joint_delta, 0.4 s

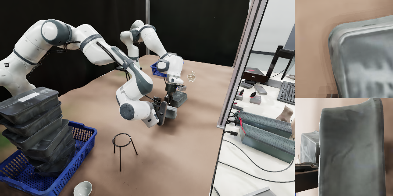R joints 41 50 -29 -95 101 110 -48, 632 -135 91, 4 88 -48, 3 -48 -88, 68. L joints -43 63 9 -64 -40 138 -14, 629 -14 24, 3 -43 -90, 4 -90 43, 0. Camera 948 -853 630, -42 75 -51, 87 49 0

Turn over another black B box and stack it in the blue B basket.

R526478488484485531522499 L498507505515504486487500
